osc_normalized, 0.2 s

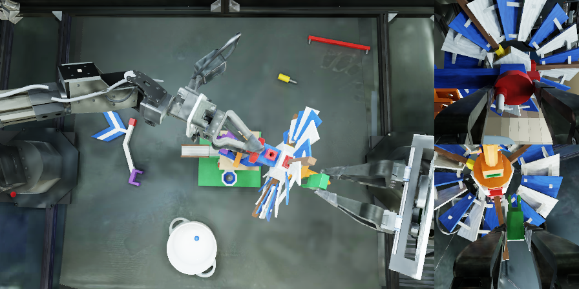R -15 -138 350, 19 80 -56, -93 33 15, 17. L 34 -55 270, -40 -92 -5, 0 -5 100, 42. Camera 2 -4 694, 9 2 -100, 1 -100 -2

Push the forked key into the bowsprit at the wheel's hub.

[0.034, 0.004, -0.005, -0.104, -0.020, -0.040, 1.00, 0.000, 0.000, 0.000, 0.000, 0.000, 0.000, 1.00]
